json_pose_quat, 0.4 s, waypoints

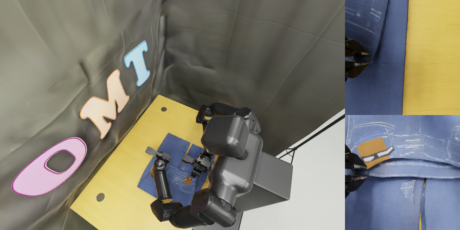R 140 1 64, 11 21 -97, 3 -98 -21, 9. L 404 14 59, 20 -14 -97, 3 -99 15, 9. Camera 118 365 1309, 27 -50 -82, -88 -48 0
{"right": {"position": [0.140, 0.001, 0.064], "rotation": [0.105, -0.993, -0.008, -0.058], "gripper": 0.009}, "left": {"position": [0.404, 0.014, 0.059], "rotation": [0.075, 0.992, 0.023, 0.101], "gripper": 0.009}}

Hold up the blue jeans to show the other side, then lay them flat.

{"right": {"position": [0.190, -0.034, 0.176], "rotation": [0.314, -0.948, -0.025, -0.049], "gripper": 0.000}, "left": {"position": [0.450, -0.004, 0.172], "rotation": [0.238, 0.962, 0.076, 0.114], "gripper": 0.000}}
